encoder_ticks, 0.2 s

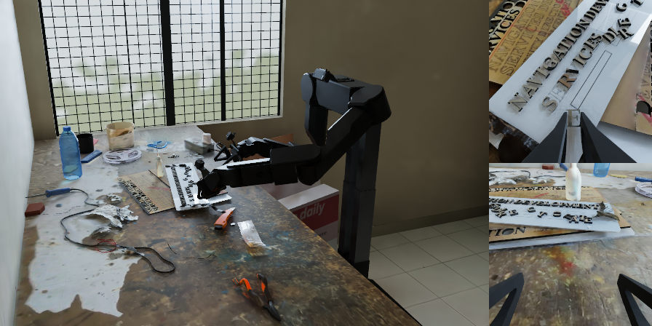R joints 2 6 -3 -112 -6 0 42, 441 -244 43, 93 -1 -37, -1 -100 1, 99. L joints 65 -22 -73 49 63 -36 -33, 611 56 37, 30 -65 -70, -89 -45 3, 14. Camera 1046 1679 777, -33 -88 -34, -94 35 0
2072,2119,2018,772,1975,2051,2526,99,2784,1801,1215,2611,2762,1634,1670,14

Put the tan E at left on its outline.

2072,2119,2018,772,1975,2051,2526,99,2792,1796,1227,2633,2771,1663,1654,11
